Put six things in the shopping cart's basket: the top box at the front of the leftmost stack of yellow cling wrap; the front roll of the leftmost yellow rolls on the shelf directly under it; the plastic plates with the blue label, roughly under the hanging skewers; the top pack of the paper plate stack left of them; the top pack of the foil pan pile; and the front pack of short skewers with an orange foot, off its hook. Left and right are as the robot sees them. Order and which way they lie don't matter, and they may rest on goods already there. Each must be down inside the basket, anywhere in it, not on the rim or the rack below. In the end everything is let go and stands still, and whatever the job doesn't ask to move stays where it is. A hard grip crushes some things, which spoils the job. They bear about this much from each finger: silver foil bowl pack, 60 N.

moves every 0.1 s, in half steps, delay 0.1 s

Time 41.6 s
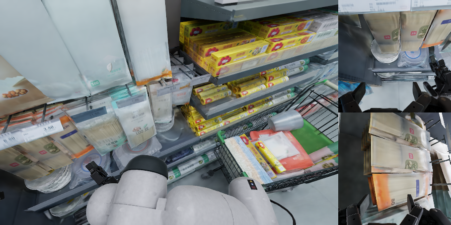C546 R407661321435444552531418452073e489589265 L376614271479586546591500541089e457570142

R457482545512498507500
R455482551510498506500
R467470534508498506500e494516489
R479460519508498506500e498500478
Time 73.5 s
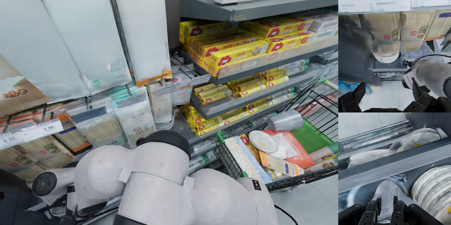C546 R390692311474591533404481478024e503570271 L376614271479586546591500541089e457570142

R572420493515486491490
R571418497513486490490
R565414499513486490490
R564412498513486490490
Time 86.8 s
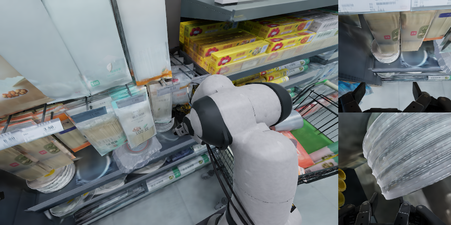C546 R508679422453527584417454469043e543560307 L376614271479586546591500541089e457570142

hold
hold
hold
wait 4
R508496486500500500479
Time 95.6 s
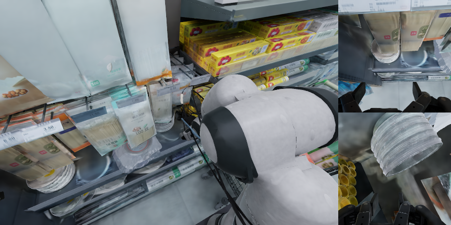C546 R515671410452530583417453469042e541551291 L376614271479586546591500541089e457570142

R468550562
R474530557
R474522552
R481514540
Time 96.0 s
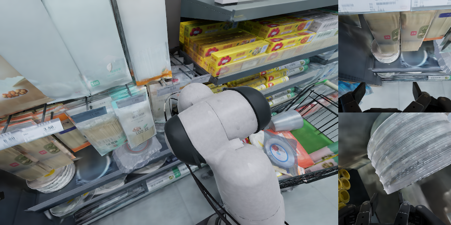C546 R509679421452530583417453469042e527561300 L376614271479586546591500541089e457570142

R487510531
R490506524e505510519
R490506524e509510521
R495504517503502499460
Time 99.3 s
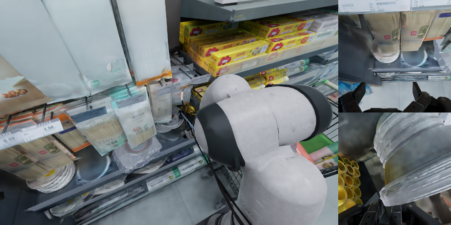C546 R522670408453529583417453470018e546549291 L376614271479586546591500541089e457570142

R542496415
R547494407502496501490
R551492402502486501490
R553490403502478501490
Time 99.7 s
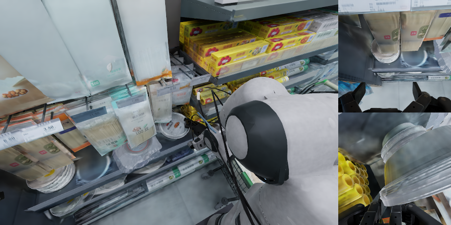C546 R531670390450529581418453467018e559545283 L376614271479586546591500541089e457570142

R553486424502468501490
R547482444502460501490
R548480468499460502490
R549482477497464501490
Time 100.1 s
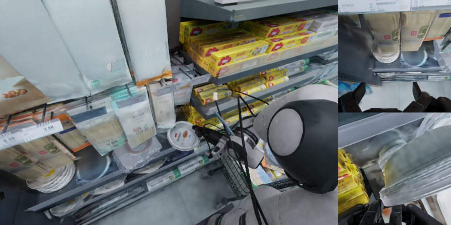C546 R541667377431529567429453447018e571543276 L376614271479586546591500541089e457570142

R572482478496476498490
R597482475494486498490
R623478475493500495490
R628478473493508495490
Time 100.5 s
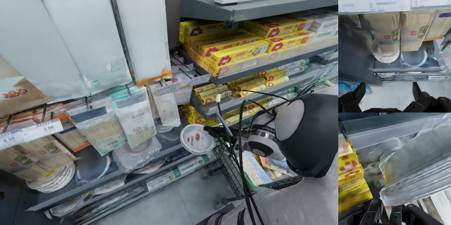C546 R560664373425533558434453442018e575543274 L376614271479586546591500541089e457570142

R629482476492514494490
R627484477491514496490
R631492483492516494490
R631498487490520494490
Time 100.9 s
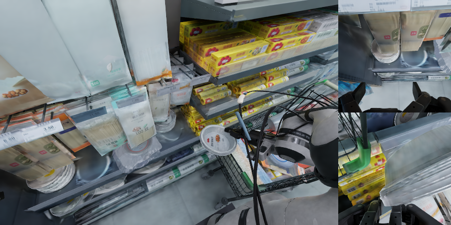C546 R588661369434540564425452453018e580543267 L376614271479586546591500541089e457570142

R629508491487526495490
R629512497486530496490
R630522506484534496490
R630530510483538495490
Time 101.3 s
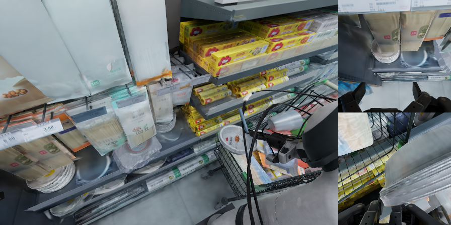C546 R616663367451549572416451477018e579544274 L376614271479586546591500541089e457570142

R616536511484538496490
R608540510486536496490
R578558506490526498490
R553570509494516498490
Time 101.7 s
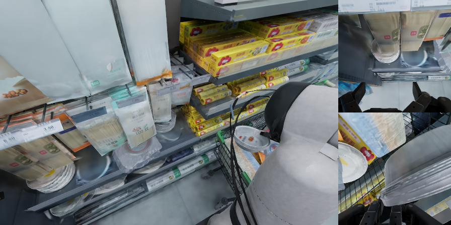C546 R639672369472558576412453504018e575550293 L376614271479586546591500541089e457570142

R522584505498508499490
R512586503
R501578503
R501572503
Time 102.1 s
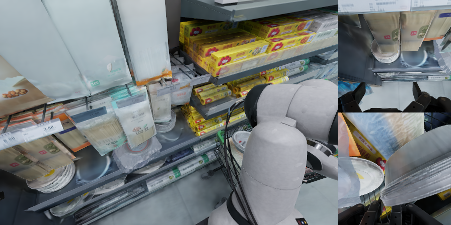C546 R641690369474560576412453507018e577560310 L376614271479586546591500541089e457570142

R501548503
R502532501
R504520502
R502522501
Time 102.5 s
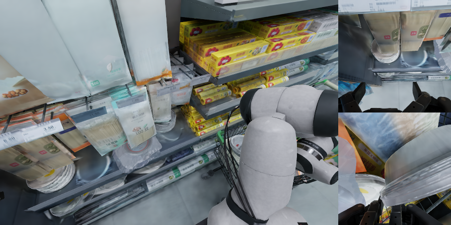C546 R641698369474560576412453507018e579567317 L376614271479586546591500541089e457570142

R502516501500500500526
R501504503500500500526
R502498501501500498526
R501498498501500498518
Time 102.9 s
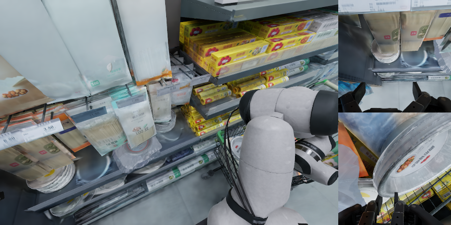C546 R641700369474559576412453507035e580569318 L376614271479586546591500541089e457570142

R499500497500500500509
hold
hold
hold
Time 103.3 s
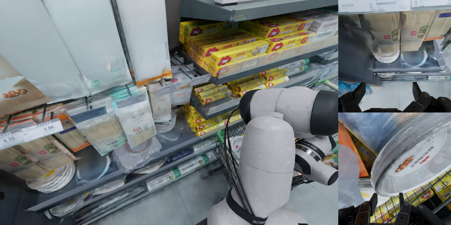C546 R641700369474560576412453507044e580567317 L376614271479586546591500541089e457570142

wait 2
R500482500
R500464500
R500434500
R497422497
R494406493
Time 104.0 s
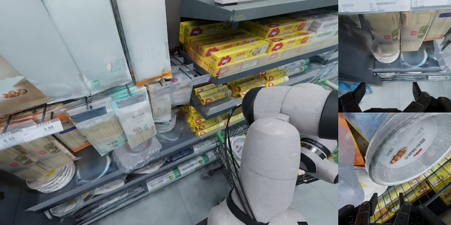C546 R641689369474559576412453507044e578560309 L376614271479586546591500541089e457570142

R493398486
R493398486
R493406486
R494432489
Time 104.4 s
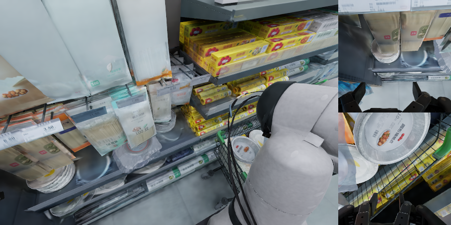C546 R641668367474559577412453507044e577548287 L376614271479586546591500541089e457570142

R494452493
R496480494
R498494499
R498506499
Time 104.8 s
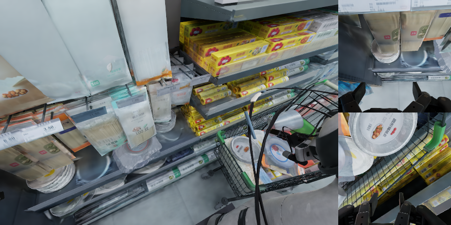C546 R640662365475559577412453507044e582544266 L376614271479586546591500541089e457570142

R498504506
R502498505
hold
hold
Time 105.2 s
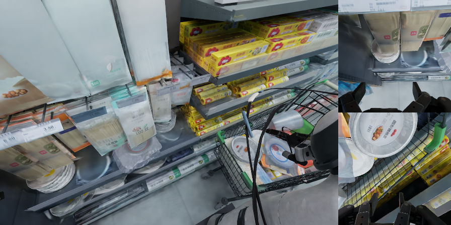C546 R640662366474559576412453507044e582544267 L376614271479586546591500541089e457570142

hold
hold
hold
hold
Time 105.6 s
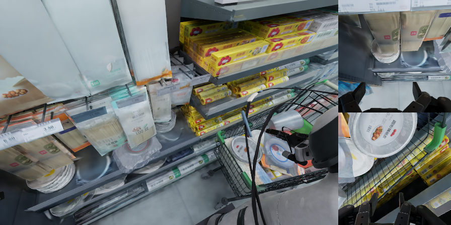C546 R640662366474559576412453507044e581544268 L376614271479586546591500541089e457570142

hold
hold
hold
hold
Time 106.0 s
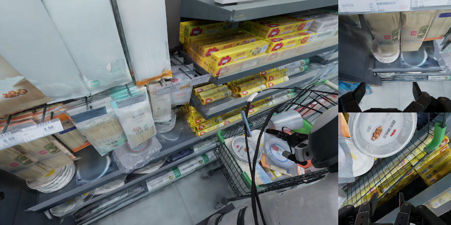C546 R640662366474559576412453507044e581544268 L376614271479586546591500541089e457570142

hold
hold
hold
hold
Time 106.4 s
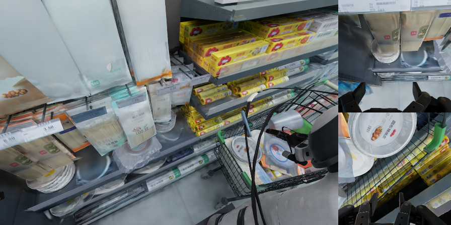C546 R640662366474559576412453507044e581544268 L376614271479586546591500541089e457570142

hold
hold
hold
hold
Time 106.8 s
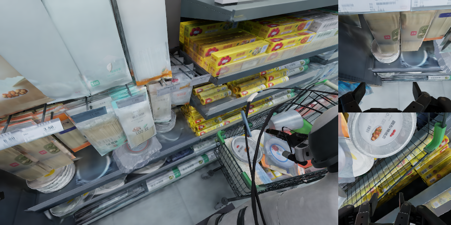C546 R640662366474559576412453507044e581544268 L376614271479586546591500541089e457570142

done
